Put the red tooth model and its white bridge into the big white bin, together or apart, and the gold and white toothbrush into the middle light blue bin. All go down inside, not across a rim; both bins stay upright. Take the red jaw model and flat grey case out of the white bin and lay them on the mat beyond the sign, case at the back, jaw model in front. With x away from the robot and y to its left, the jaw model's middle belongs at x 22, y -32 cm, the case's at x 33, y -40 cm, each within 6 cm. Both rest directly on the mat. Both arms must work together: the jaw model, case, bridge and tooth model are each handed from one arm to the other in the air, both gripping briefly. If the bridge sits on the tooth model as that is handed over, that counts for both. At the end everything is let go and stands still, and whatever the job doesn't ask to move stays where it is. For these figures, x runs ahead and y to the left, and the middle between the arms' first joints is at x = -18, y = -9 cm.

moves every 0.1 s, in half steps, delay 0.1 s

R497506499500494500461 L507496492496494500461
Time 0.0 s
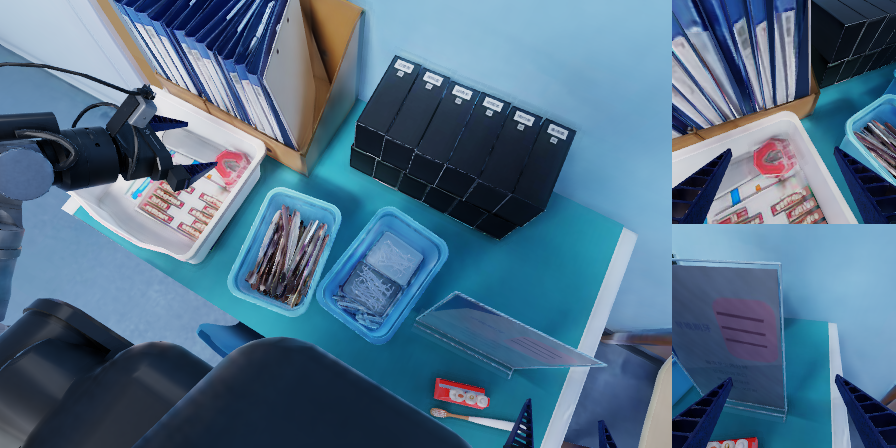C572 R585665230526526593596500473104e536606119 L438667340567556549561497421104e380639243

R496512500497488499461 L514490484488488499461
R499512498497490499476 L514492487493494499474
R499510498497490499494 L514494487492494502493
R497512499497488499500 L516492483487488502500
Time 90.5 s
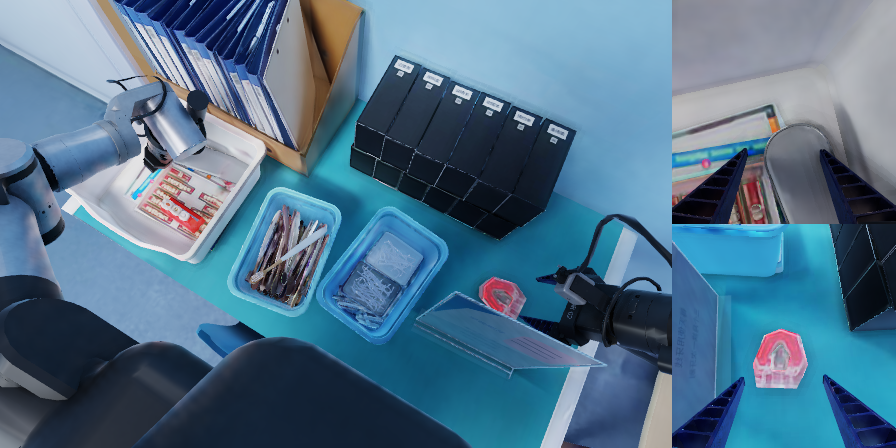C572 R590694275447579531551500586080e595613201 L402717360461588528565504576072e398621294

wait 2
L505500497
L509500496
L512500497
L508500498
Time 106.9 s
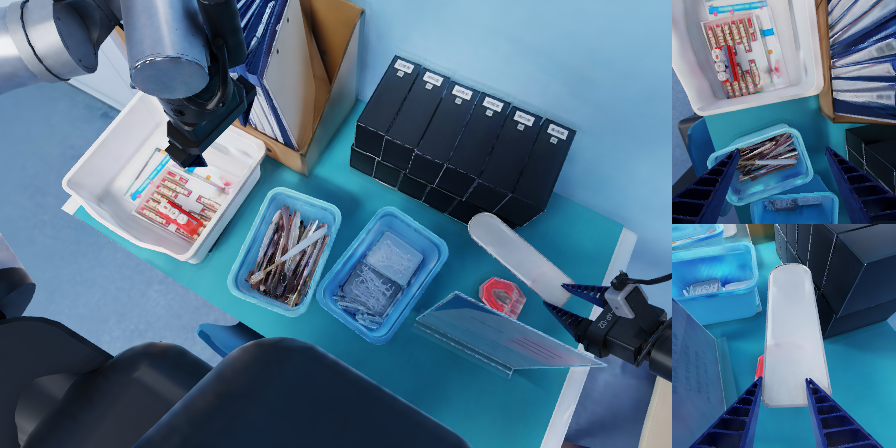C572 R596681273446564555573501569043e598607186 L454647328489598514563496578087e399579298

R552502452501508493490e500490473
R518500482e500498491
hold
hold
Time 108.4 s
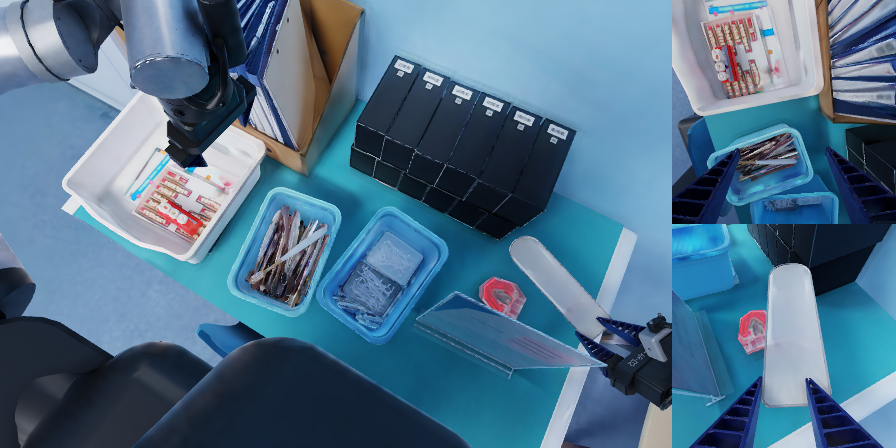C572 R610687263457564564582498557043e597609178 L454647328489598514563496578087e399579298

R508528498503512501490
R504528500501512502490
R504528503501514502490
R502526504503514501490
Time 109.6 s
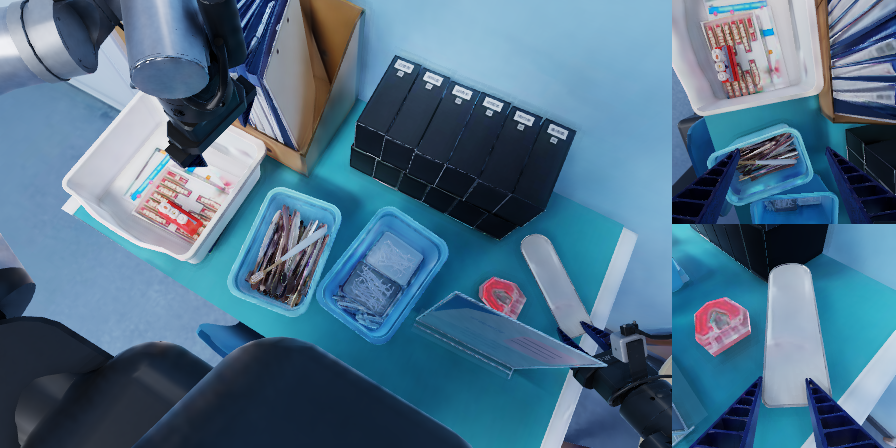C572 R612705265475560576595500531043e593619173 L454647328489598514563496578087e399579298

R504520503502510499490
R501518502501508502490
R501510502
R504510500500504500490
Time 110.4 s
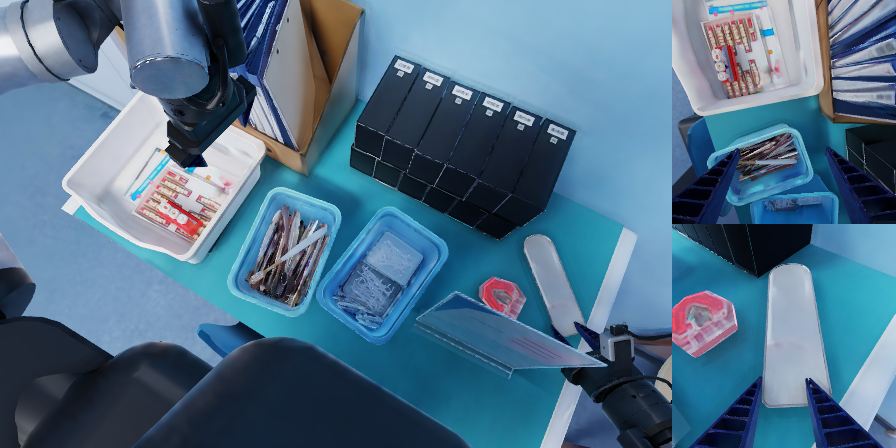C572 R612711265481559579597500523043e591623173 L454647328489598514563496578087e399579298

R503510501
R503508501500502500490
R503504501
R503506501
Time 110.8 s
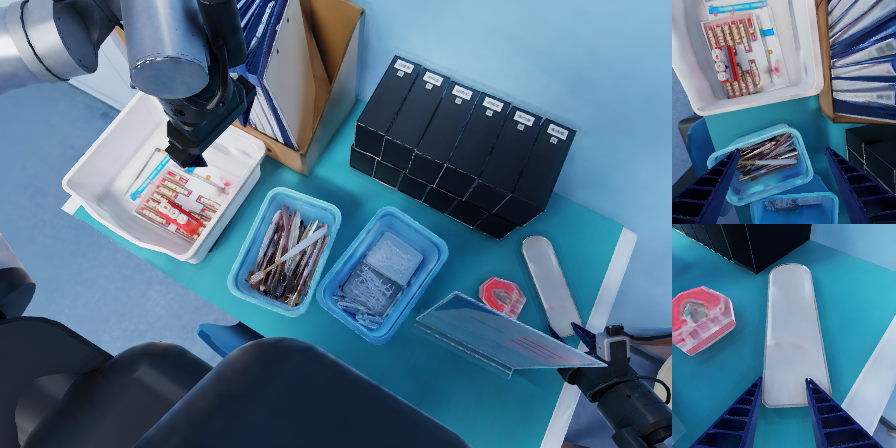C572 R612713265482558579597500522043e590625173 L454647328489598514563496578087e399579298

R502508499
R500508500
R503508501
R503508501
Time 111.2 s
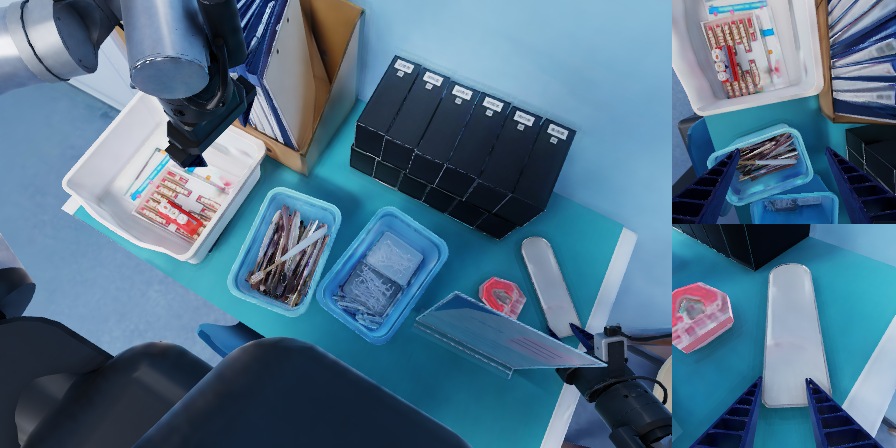C572 R612715265482559579598500522043e590626174 L454647328489598514563496578087e399579298

R503508501
R501510502
R501506502
hold
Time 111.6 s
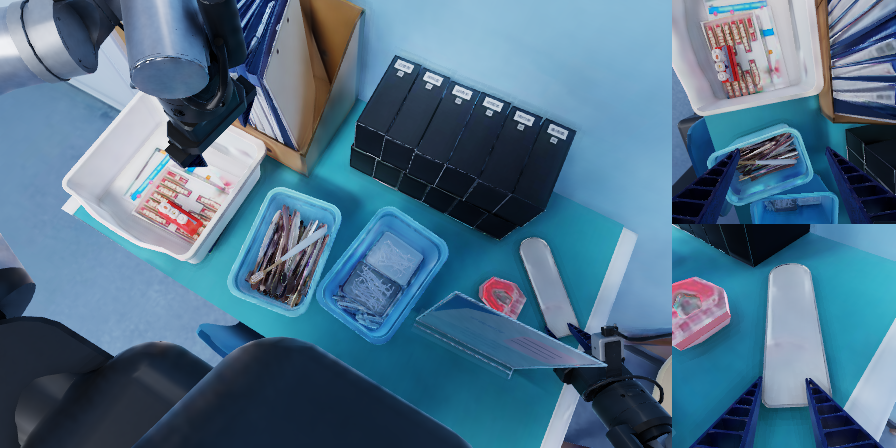C572 R612716265482559579598500522043e589628175 L454647328489598514563496578087e399579298

hold
hold
hold
R500500500500500500540
R500500500500500500540
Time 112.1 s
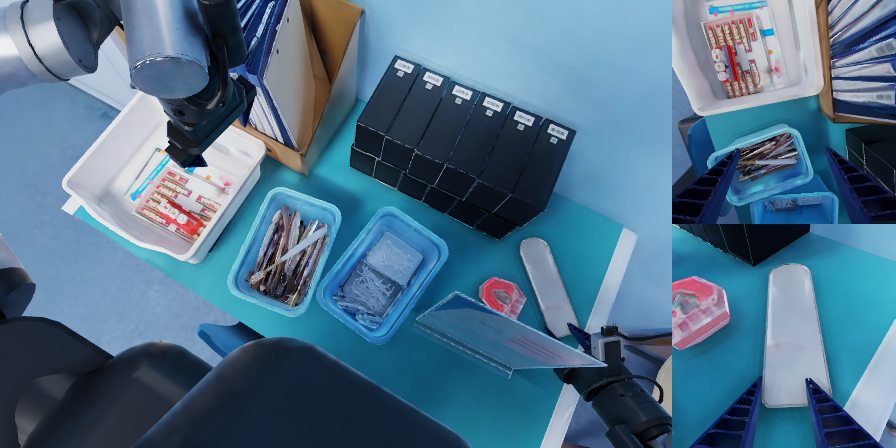C572 R613717265482559579598500522046e589628175 L454647328489598514563496578087e399579298

R500500500500500500540
R500500500500500500523
R500500500500500500509
hold
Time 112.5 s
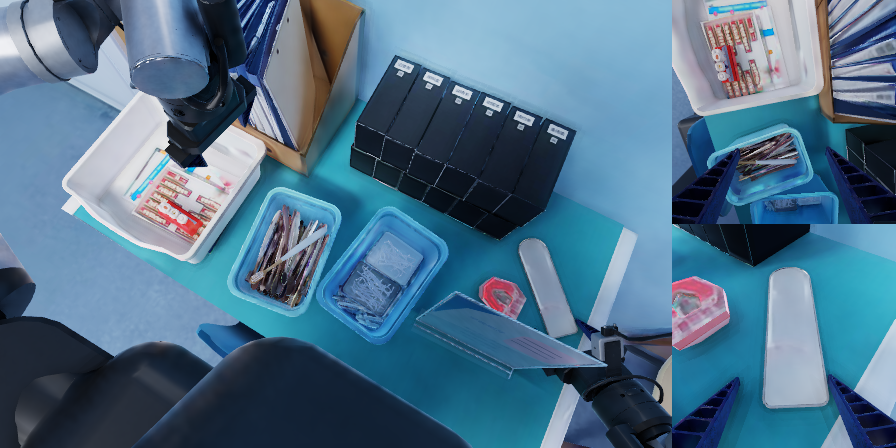C572 R613717265482559579598500522090e589628175 L454647328489598514563496578087e399579298

hold
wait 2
R503478492
R504454485
R508428471
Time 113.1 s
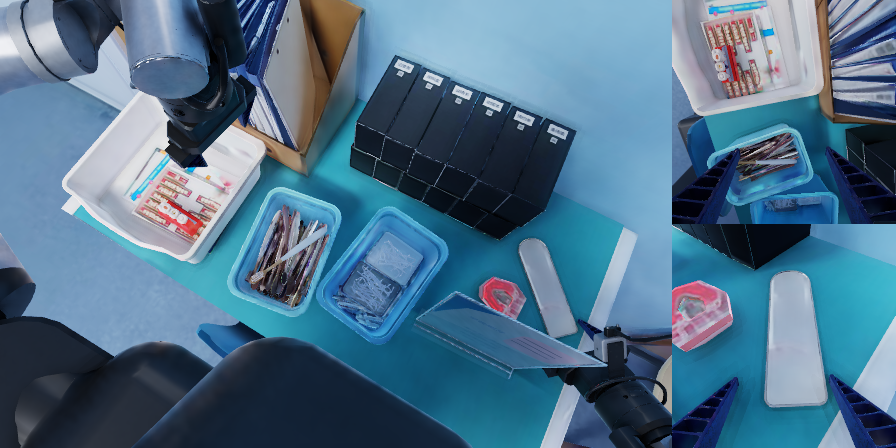C572 R613713265482558579598500522092e590625173 L454647328489598514563496578087e399579298

R503412465
R506404462
R503406461
R501448475
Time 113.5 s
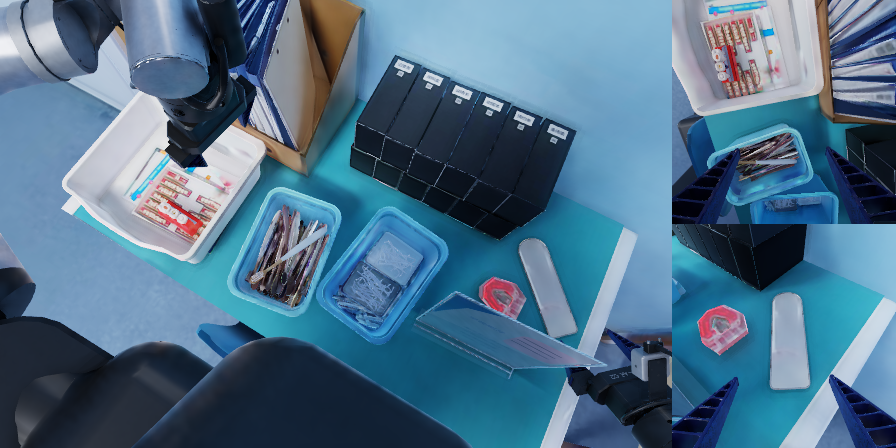C572 R615694258483558579598500522092e593610164 L454647328489598514563496578087e399579298

R496488491
R495504498
hold
hold
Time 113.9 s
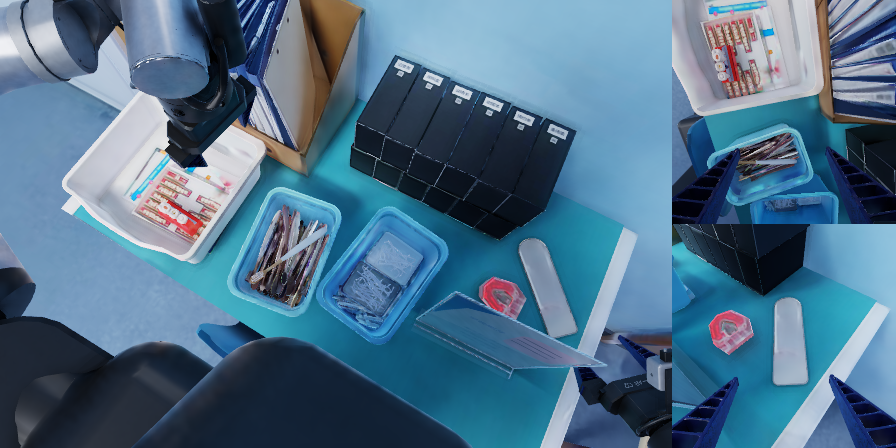C572 R615690256482558579598500522092e593604161 L454647328489598514563496578087e399579298

hold
hold
hold
hold
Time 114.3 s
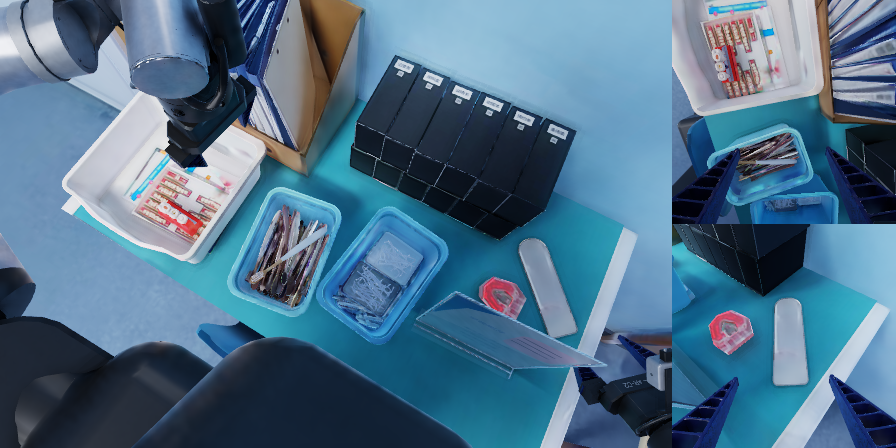C572 R615690256482558579598500522092e593604161 L454647328489598514563496578087e399579298

hold
hold
hold
hold
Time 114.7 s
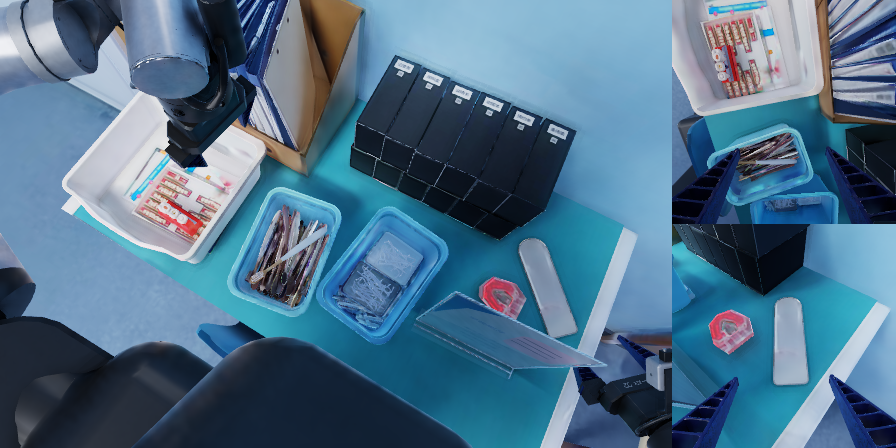C572 R615690256482558579598500522092e593604161 L454647328489598514563496578087e399579298

hold
hold
hold
hold
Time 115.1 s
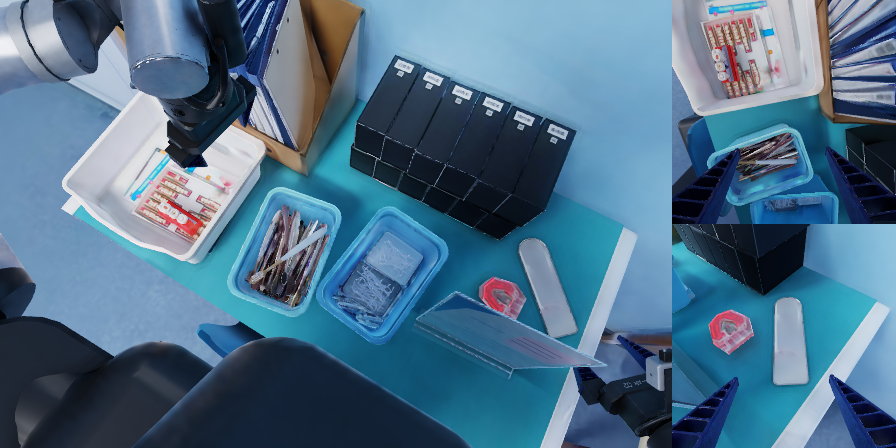C572 R615690256482558579598500522092e593604161 L454647328489598514563496578087e399579298

done
